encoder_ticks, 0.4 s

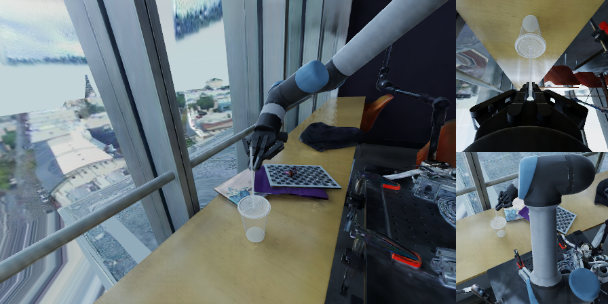R joints -198 -58 98 -101 -41 -306, 605 141 253, -7 82 -57, -100 -8 1, 8. Camera 393 509 481, 58 -71 -40, -79 -60 -10
-204,1383,3166,903,1583,-1431,8

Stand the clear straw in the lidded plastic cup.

-204,1402,3173,877,1583,-1431,8
